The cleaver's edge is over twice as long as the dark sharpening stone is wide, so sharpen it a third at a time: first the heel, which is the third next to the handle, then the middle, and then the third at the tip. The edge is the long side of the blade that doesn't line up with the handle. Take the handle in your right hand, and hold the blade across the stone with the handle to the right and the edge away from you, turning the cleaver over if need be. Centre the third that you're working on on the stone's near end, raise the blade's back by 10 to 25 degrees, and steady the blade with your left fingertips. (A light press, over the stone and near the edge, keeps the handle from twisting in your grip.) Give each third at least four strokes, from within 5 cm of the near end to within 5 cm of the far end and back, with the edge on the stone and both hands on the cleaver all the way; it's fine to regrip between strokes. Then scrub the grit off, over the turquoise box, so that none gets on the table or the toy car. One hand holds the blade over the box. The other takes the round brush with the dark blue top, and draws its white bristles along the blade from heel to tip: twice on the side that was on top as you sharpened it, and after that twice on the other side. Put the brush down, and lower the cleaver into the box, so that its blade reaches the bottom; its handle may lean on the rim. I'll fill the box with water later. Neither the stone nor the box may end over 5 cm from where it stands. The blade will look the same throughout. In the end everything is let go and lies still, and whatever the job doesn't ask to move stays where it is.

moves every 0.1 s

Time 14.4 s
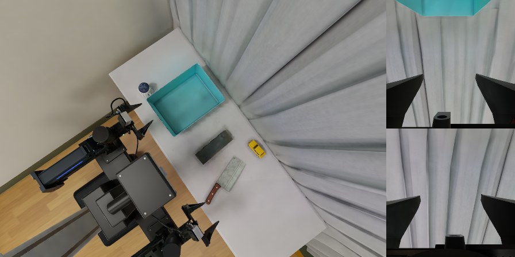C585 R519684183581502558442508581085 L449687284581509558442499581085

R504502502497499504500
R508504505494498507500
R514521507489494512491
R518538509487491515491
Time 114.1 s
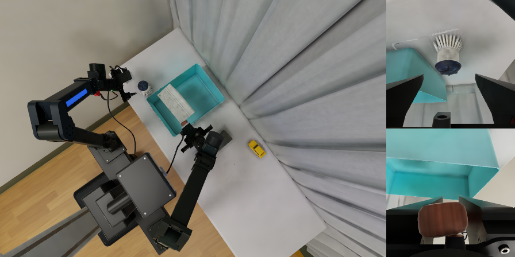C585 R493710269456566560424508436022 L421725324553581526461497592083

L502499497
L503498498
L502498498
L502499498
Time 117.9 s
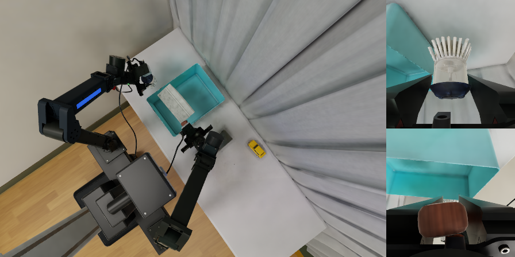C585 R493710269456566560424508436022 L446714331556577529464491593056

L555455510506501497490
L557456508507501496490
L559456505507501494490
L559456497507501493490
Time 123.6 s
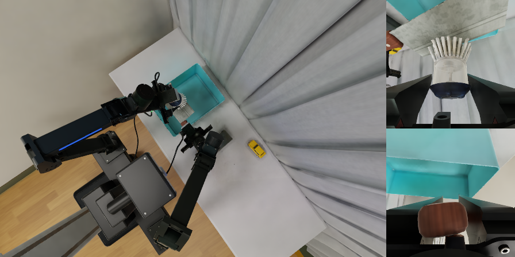C585 R493710269455566560424508435022 L483682294570566528474487596056

L526500468506521507490
L525501476506517504490
L524502484506513500490
L513514493503507501490
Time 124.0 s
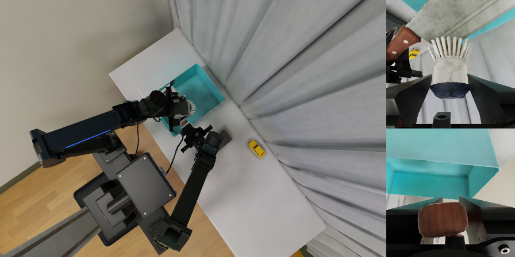C585 R493710269456566560424508436022 L492682286572567518494480598056

L504525498501503502490
L498525501
L498519503500500501490
R499498501 L490506512500494498490
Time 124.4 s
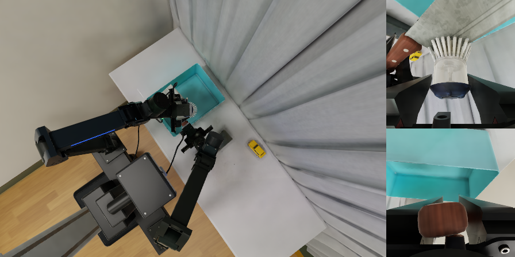C585 R494711269457568560423508436022 L493688285573566516496481598056

R498497502 L481499520500488496490
R497497502 L472501528498482496490
R498498502 L471504532496480496490
L471508531494480496490
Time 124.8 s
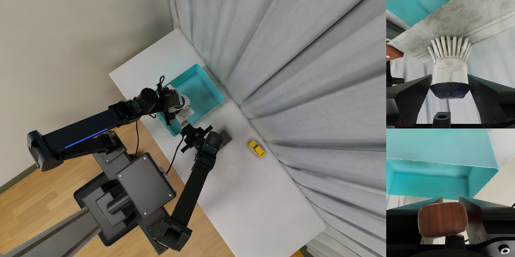C585 R493711269456567560424507436022 L484688296572562530474485595056

L471508531494480496490
L470508531494480496490
L469509531494479496490
L468509528493480498490
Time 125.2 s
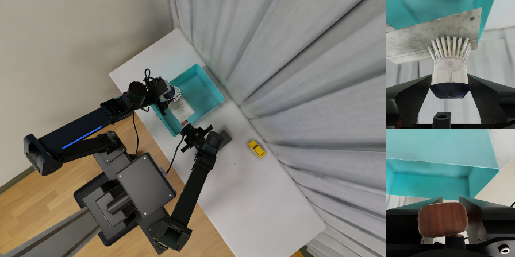C585 R493710269456567560424508436022 L473689307568560542451495587056

L468510524492481500490
R499499500 L474493515494486500490
R500499500500500501490 L480477508496491500490
R502497502497506506490 L486479499494493496490
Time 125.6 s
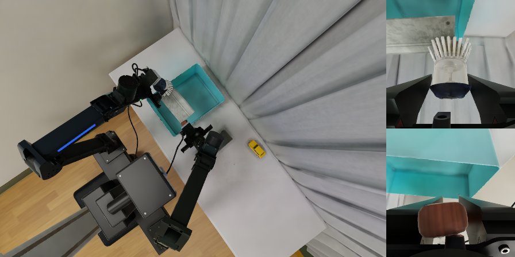C585 R493709270455566561423507436022 L465683313562560550437501577056

R503495504494512512490 L489493492490493493490
R502490507491518518490 L495500490488493487490
R502486509491521522490 L500495493489492482490
R499484510490521524490 L503493494489491480490
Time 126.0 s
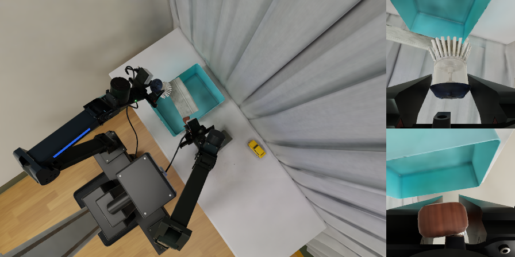C585 R492705272454562564413484453022 L464681310568555548432523570056

R496482510490521525490 L503495494488490480490
R494478510490520526490 L503500492485491481490
R492475511490519526490 L504502492484491481490
R492471512491519526490 L506502492484492480490
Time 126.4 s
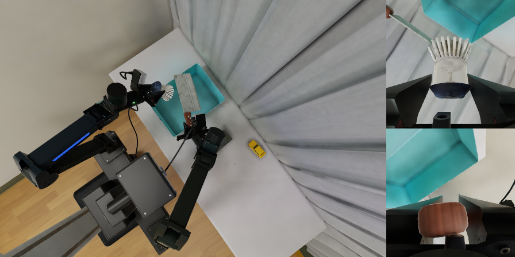C585 R489698276450555567416449479022 L465680307575545547434551556056

R492470513492518526490 L507502492484492480490
R492471513491518526490 L507502492484492480490
R493471514490518526490 L506502493484492480490
R494470514490518526490 L505505494483492481490
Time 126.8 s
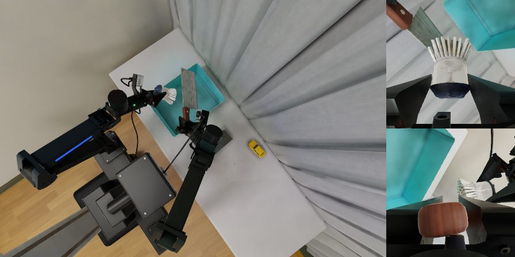C585 R483688279447546571438422504022 L467681304581535547446575537056

R494469515491518525490 L506508494482491481490
R495469516491518525490 L505508494481491482490
R496468517491518525490 L504507496482491482490
R497468518490519525490 L502504497483490481490
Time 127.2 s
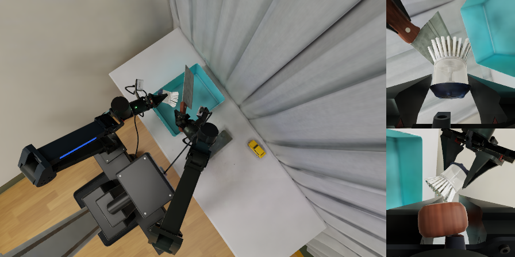C585 R478678284445538575472408526022 L469685301584527546463592513056

R498468518490519525490 L501502496483490480490
R499471519491519524490 L500499496484491480490
R501473519491520524490 L499499497484491481490
R506485516492518517490 L498497499488493486490
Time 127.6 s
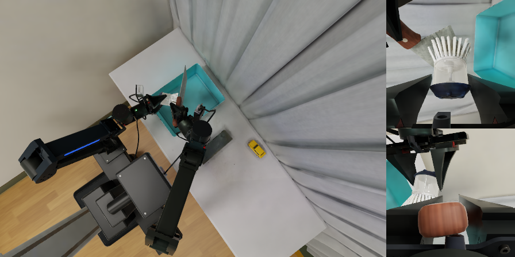C585 R474668288446532578508410542022 L469685299585517550486599491056

R509495512493514511490 L498494501492494490490
R512499508496511503490 L498497502497496495490
R512499507499509499490 L498501502
R511500507501507497490 L498503501
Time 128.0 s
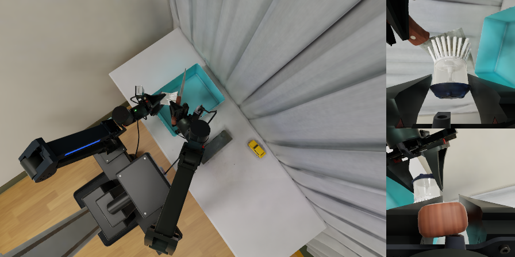C585 R473667289447532579519414547022 L469683300585513551493599486056

R511500507501507496490 L498502501
R511499506502506495490 L497503501
R511499506502506495490 L497503501
R509500505502505496490 L498502501
